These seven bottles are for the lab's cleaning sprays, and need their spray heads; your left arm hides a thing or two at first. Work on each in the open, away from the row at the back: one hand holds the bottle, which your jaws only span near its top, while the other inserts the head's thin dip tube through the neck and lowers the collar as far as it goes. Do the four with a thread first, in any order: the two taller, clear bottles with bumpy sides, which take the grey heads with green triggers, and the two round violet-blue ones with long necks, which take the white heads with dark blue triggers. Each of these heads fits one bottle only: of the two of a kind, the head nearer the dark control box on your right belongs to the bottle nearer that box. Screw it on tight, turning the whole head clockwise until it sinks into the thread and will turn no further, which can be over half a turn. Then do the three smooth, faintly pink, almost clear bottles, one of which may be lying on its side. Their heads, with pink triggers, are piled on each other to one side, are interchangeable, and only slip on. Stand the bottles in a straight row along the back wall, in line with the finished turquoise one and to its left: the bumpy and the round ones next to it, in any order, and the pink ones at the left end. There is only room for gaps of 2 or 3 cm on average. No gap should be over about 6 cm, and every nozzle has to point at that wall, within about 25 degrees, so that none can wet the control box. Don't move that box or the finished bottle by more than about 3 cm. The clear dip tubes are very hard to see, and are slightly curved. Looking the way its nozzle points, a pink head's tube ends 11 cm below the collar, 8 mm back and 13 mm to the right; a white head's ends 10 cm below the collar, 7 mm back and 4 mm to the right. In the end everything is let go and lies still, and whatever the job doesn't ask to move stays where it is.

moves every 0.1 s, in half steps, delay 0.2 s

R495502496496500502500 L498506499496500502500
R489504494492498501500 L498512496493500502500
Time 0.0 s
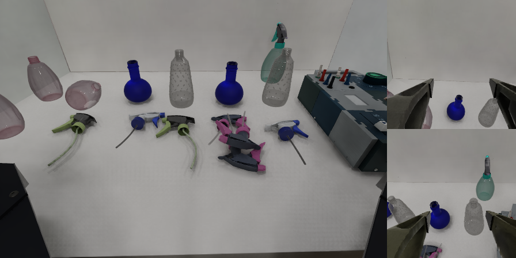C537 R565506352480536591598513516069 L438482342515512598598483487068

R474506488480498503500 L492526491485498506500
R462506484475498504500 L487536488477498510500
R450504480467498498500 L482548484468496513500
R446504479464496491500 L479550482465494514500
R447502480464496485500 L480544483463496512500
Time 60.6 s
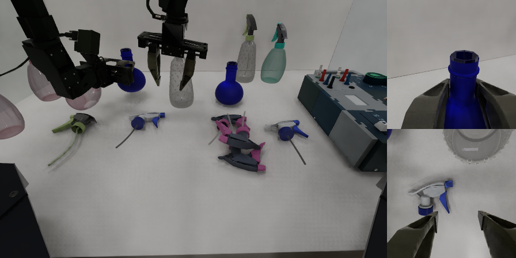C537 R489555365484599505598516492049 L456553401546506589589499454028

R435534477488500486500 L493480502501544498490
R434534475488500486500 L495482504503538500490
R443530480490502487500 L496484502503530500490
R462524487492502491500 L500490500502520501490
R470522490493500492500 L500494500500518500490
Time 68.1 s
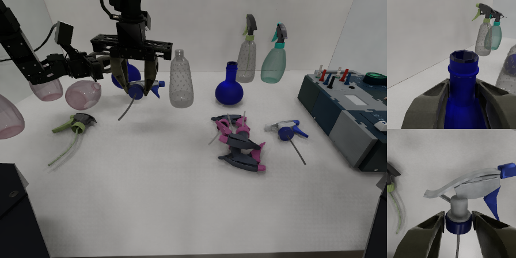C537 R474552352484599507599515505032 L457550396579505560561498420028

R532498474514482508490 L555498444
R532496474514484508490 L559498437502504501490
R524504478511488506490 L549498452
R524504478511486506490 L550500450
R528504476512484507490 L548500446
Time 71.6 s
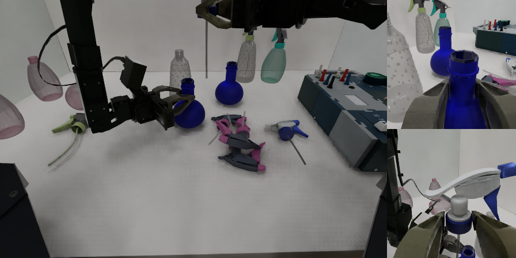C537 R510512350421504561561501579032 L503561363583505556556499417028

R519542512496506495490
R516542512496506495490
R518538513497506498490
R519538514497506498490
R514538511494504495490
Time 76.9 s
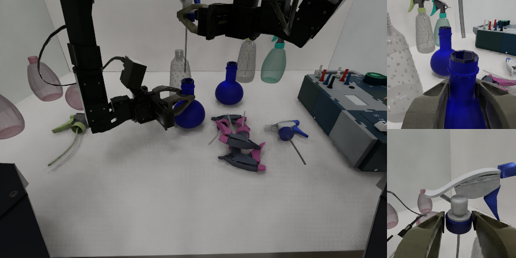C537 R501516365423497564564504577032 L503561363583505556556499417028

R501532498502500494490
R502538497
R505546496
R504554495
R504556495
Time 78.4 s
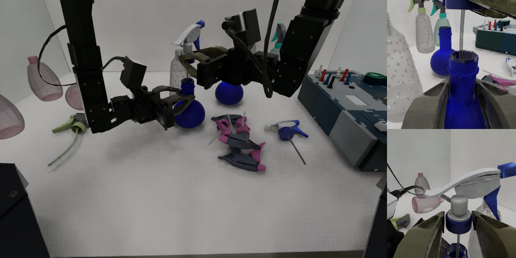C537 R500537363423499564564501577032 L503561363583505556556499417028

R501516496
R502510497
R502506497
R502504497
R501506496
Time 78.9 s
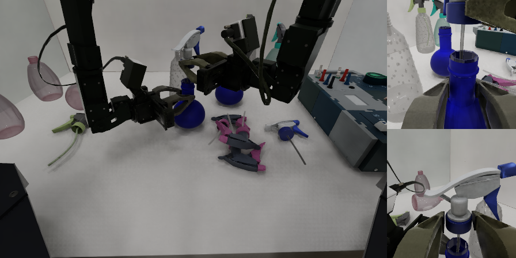C537 R500539363423498564564501577033 L503561363583505556556499417028

R501504496
hold
hold
hold
R503502500
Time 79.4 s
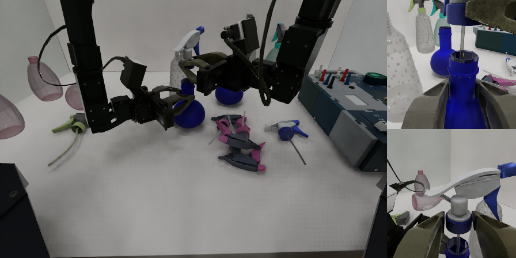C537 R500539363423498564564500577033 L503561363583505556556499417028

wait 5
R501504498
R501506498
R501514498
R502520497
R502526497
R500526497
R499524502
R498522503
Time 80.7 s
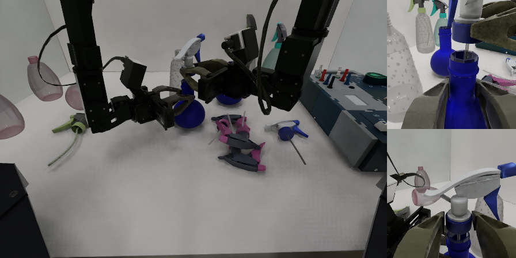C537 R501545362423500564564500577033 L503561363583505556556499417028

R498518503
R498516503
R499514502 L495498504
R498508503 L494498505
R498502503 L494498505
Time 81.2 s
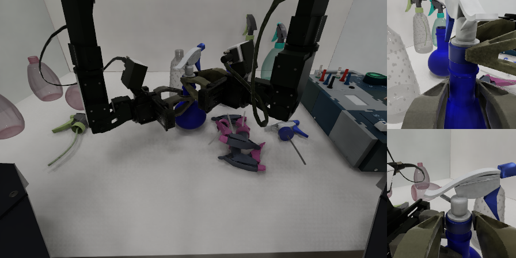C537 R501549362423500564564500577033 L504561362584505555555499416028

L496498505
R498500503500500500519 L495500504
R498500503500500500519 L495500504
R499500502500500500516 L496500502
hold
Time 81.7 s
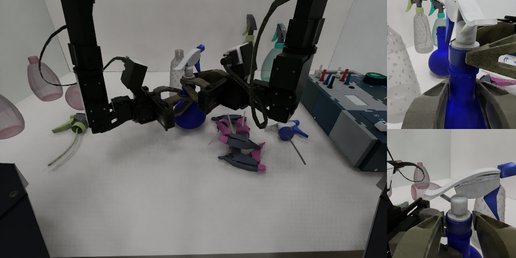C537 R501549362423499564564500577048 L503561363583505556556499417028

L504502495
L505500494
L504500495
R508498493 L505498496
R514492488 L505498496
R532486474 L502500497
R547478460501500496500 L502500497
R549470464505500486500
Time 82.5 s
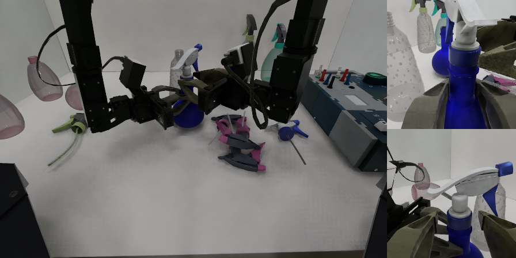C537 R503548359423499564564500577049 L503561363583505556556499417028

R542468471507500480500
R526476482508500469500
R512480491509500462500
R505482496511498458500
R501486496510496457500
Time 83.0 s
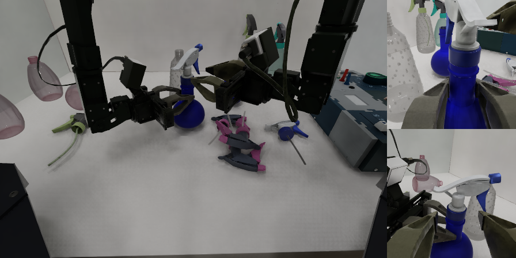C537 R509543356424509564562484577049 L503561363583504556556499417028

R501488496510494457500
R500486497510494457500
R498486496510494457500
R497486498511494458500
R496482502511492458500
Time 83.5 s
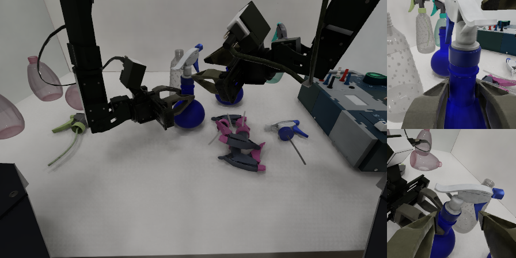C537 R508541356427529562548458577049 L503561363583504556556499417028

R495480506510490460500
R492478507509488462500
R491478508507488460500
R490476507507488460500
R491476506506486459500
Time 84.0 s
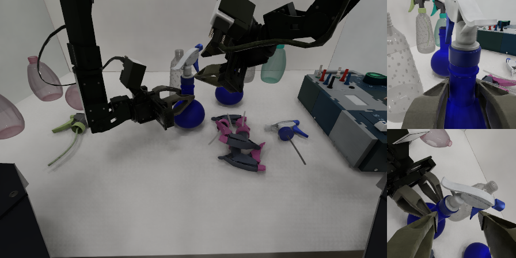C537 R508539356436550558521438576049 L503561363583504556556499417028

R491476506502486461500
R491474508502486461500
R491476508500484463500
R491476508498482463500
R490474507495480464500
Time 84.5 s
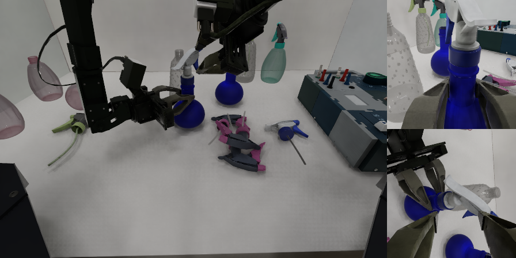C537 R507536357447567552494436576049 L503561363583504556556499417028

R488472506492482467500
R488474506490484467495
R486482505488480466495
R487488508486478465500
R486490509485480466500
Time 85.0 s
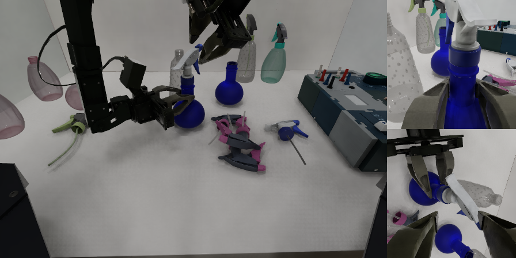C537 R506532358462583541463446575046 L503561363583504556556499417028

R483490510482480467500
R484488508481478468500
R485490506480476470500
R484490508479476472500
R482488507476476472500
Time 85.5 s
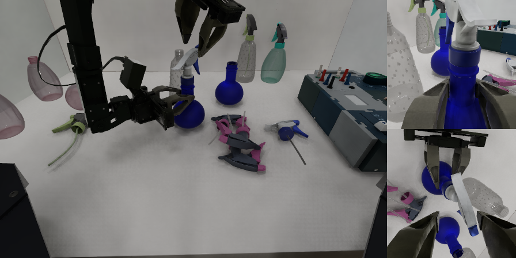C537 R504531360480595523438469572046 L503561363583504556556499417028

R485486506476476472500
R486488505478478476500
R486486505479480482500
R488486503482486487500
R490488503489490492500
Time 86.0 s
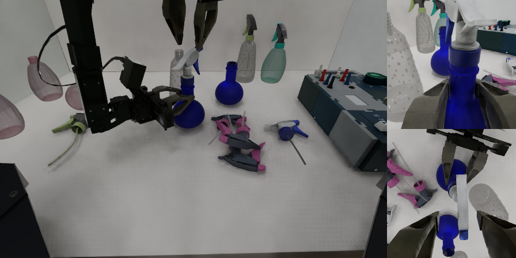C537 R502530361499600503421497561046 L503561363583504556556499417028

R493490502495494496500
R496490499
R496490499
R496490499
R496490499
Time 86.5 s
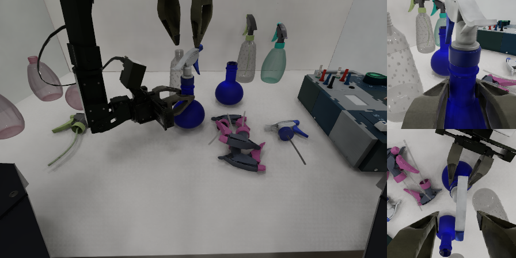C537 R502530361502600499419502558046 L503561363583505556556499417028

R494492501
R497494500
R498496499
hold
R498496499
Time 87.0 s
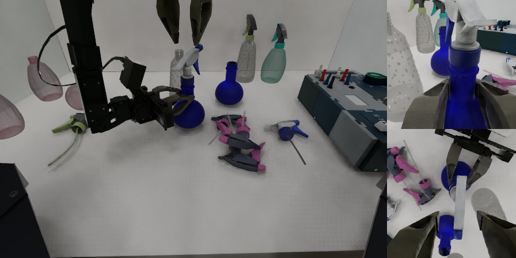C537 R501529361502600499419502558046 L503561363583505556556499417028

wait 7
R500502500500502500500
R499506502
R499520502500506500500
R498532503500508500500
R500548503498510499500
R503560500495510496500
R504552498495508496500
R507548498495508496500
R508546499495510496500
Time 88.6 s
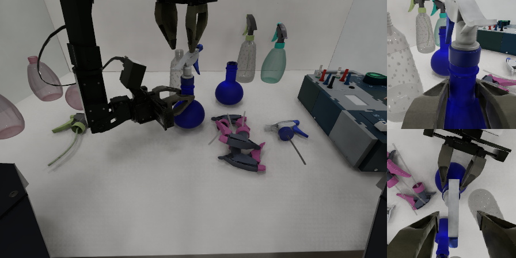C537 R499534363499600501422499562046 L503561363583505556556499417028

R510542500496508495500
R511536498496506495500
R513534500496506495500
R514530498496506495500
R512524497495504496500
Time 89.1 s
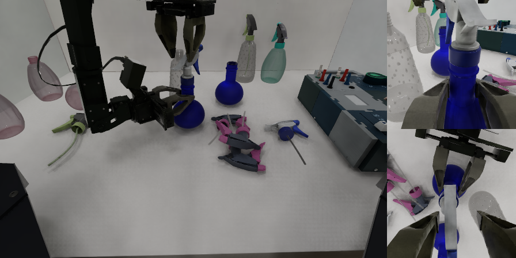C537 R498539363499600501424499565046 L503561363583505556556499417028

R514522495496502495460
R514522498496502495460
R512522497496502495469
R512522497496502495487
R512520497495502496487
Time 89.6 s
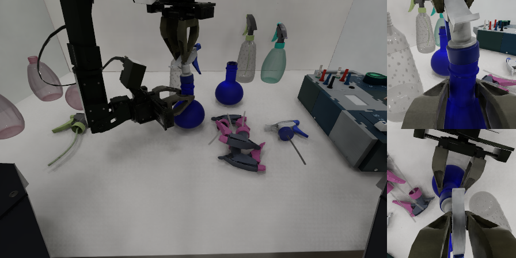C537 R498539363499600501425499566014 L503561363583505556556499417028

R511518496495502496487
R510520497
R507522498
R508526499
R507530498
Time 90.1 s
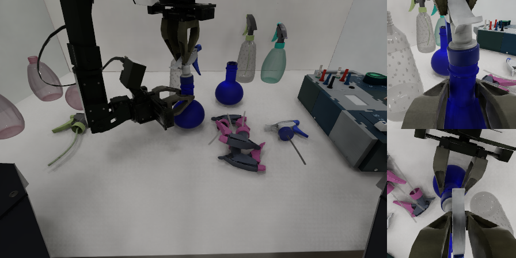C537 R498540363500600501425499566014 L503561363583505556556498417028

R508530499497530498490
R508528499497558498490
R511528498495574496490
R511528498495578496490
R510528497495578496490
R510528497495578496490
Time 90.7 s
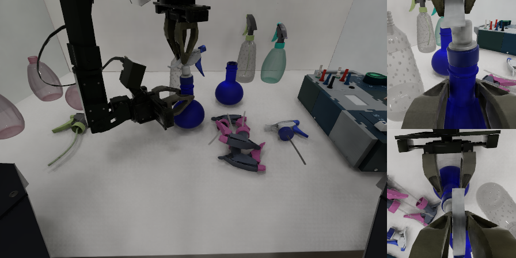C537 R499540364499600501464499593014 L503561363583505556556498417028

R508524496495578496490
R509526494495578496490
R508524493495548496490
R505522494497518498490
R506524492
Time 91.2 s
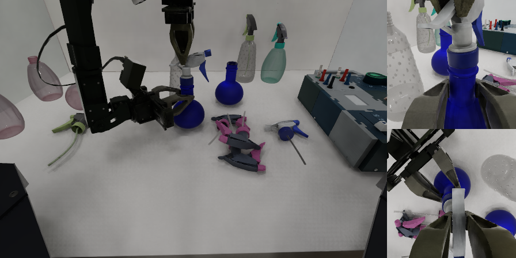C537 R500541364499600500516500599014 L503561363583505556556499417028

R506522492
R506522492
R504522491
R506522492
R506522492
R506522492
R506522492
R503522492
R505522494
R505522494
R505518494
R506514492
R508514493495532496490
R508514493495562496490
R506514492497578498490
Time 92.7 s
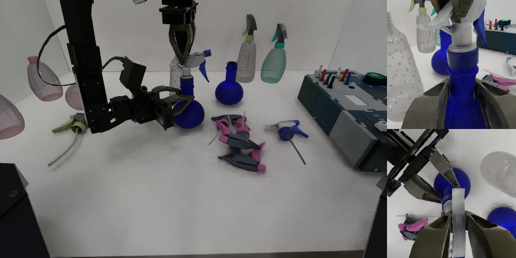C537 R500541364499600500523500597013 L503561363583505556556499417028

R506516489496580499490
R504514488496580499490
R503514490496584499490
R503514492496584499490 L498498506
R502514494498584499490 L496500505
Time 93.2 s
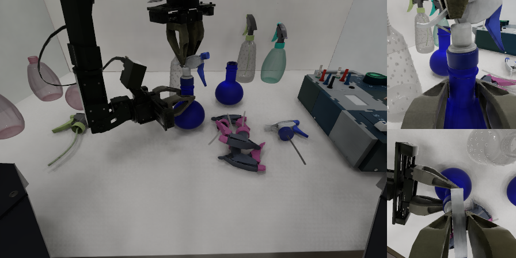C537 R501541363499600500581501559014 L503561362583504555555499417028

R502514494498586499490 L496500505
R502514494498584499490 L498500503
R502514494498584499490 L496500505
R501514496498584499490 L498502503
R500512497498586499490
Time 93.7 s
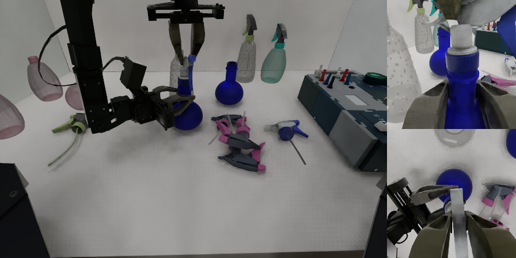C537 R501541362499600499600501497014 L503561362583504555555498417027

R502512497498586499490
R502514497498586499490
R502514497498584499490
R504514501500556497490
R506512505500526497490 L502502497
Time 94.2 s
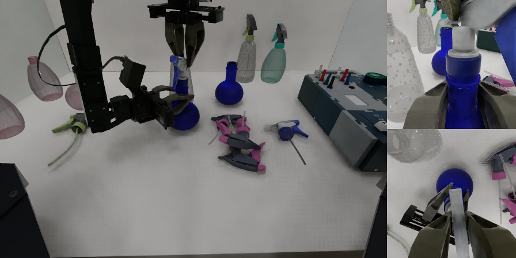C537 R500541361498600499579501438014 L503561363582504557557499418025

R508508506500508497490 L504502495500502500532
R508504506 L504500495500502500532
R510500507 L504496495498502499526
R510496507 L496488502500498500507
R507492508 L492488507
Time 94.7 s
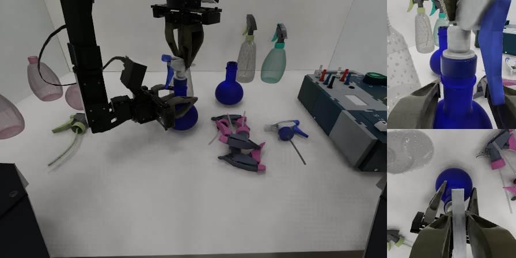C537 R500541360499600499574500433013 L504561362584505555555499416054

R507490508 L494488505
R506490509 L495490506
R503492510 L495488506
R503492510503454502490 L495488506
R502490511503408502490 L495490506
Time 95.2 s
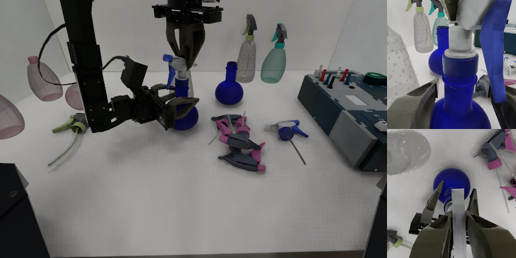C537 R501541360500600498577499436013 L504561362583505555555499417055

R504492511502382501490 L496492505
R503492510502378501490 L498494503
R500494510502376501490 L498496503
R496492512503376502490 L495498504
R495492514503376502490
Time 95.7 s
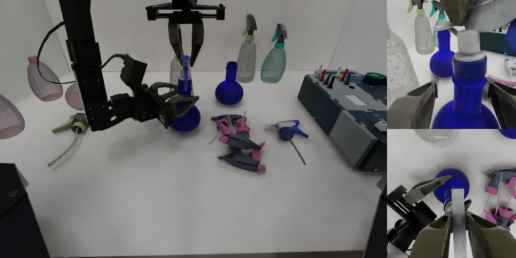C537 R502541360500600497599500514013 L504560362583505555556499417055

R495492514503376502490
R493492512503374502490
R493490512503376502490
R492490511502376504490 L498500503
R492494507500376503490
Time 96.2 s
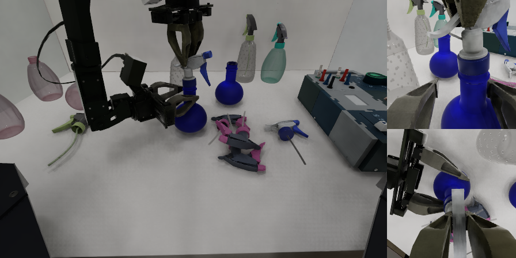C537 R501541362501600497540502592013 L504560362583504555555499417055

R494492508503376502490
R492492507503376502490
R490492503503374502490
R487490500500374503490
R489492502500420503490
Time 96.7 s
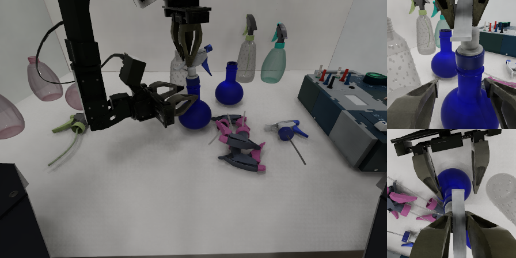C537 R502541362502600498435503576013 L503560363583504556556499417055

R487490500500468503490
R489490502503492502490
R489490502
R489490502 L501502498500502500460
R490490500 L501500498500502500460
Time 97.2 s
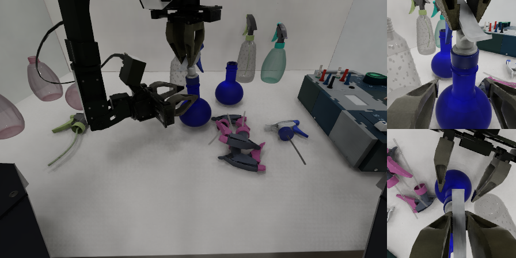C537 R502541362502600498419503559013 L503560363583504556556499417055

R490492503 L501502498500500500460
R493492502 L499502502500498500473
R494494501 L500502500498500499474
R496496499 L501500498500502500474
R497496500
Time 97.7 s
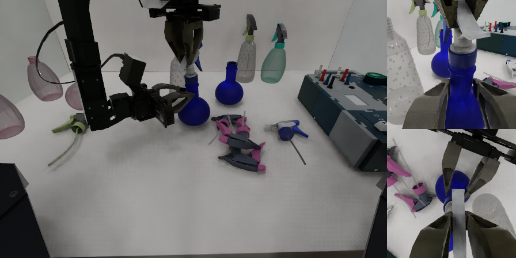C537 R501540363502600499419502558013 L503560363583504556556499417026

R497496500499544502490
R498498499500588500490
R498498499500570500490
R498500499499528502490
R498502496499506502533
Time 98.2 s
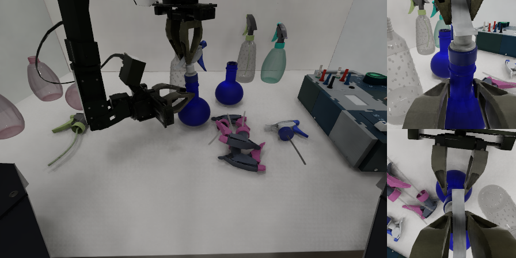C537 R501540363502600499443502582013 L503560362583504555556499417027

R498502496499504502533
R500502497499504502525
R503502500498504499507
R506502502
R506502502
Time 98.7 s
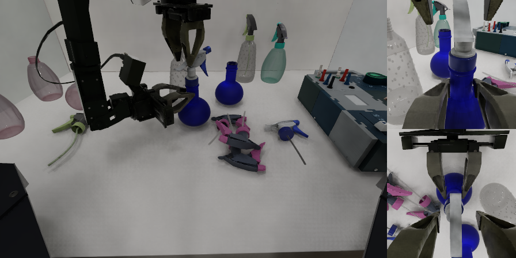C537 R500540362501600499445502584044 L503560362583504555556499417027

R505502504
R505488504
R505476504
R502464504
R500456503
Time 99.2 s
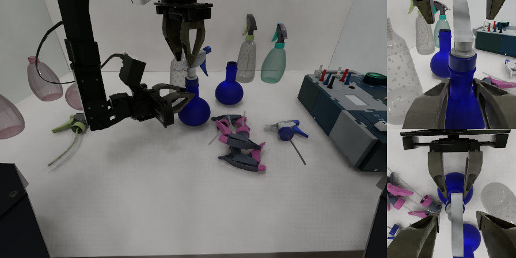C537 R500538362502600498445503584044 L503560362583504555556499417027

R501454506
R501456506
R499460504
R500464503
R500468503
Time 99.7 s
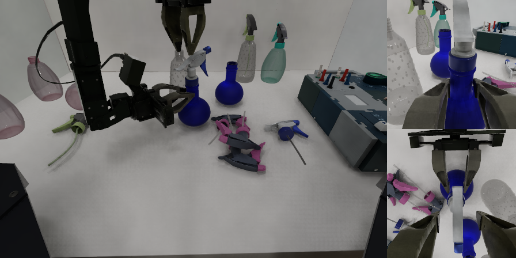C537 R500533362503600497446504584044 L503560362583504555556499417027

R499468504
R499468504
R500470503
R500476503
R499480504
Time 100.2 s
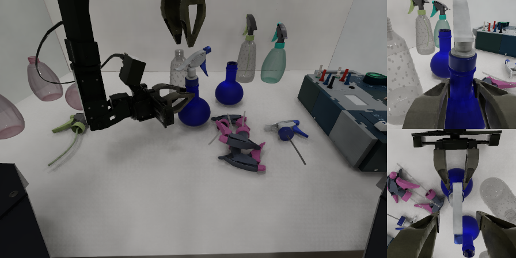C537 R500530362503600497446504584044 L503560362583504555556499417027

R499482504
R500484503
R502488501
R499492502
hold
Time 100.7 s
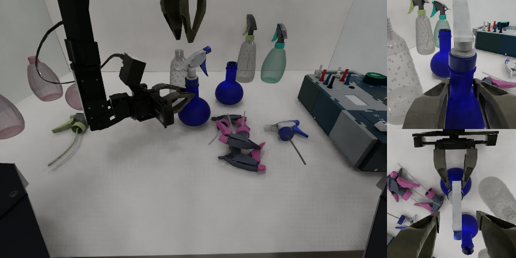C537 R500527363502600498446502584044 L503560362583504555556499417027

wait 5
R500506500
R503514500
R505526504
R509544502498502499500
R514558501
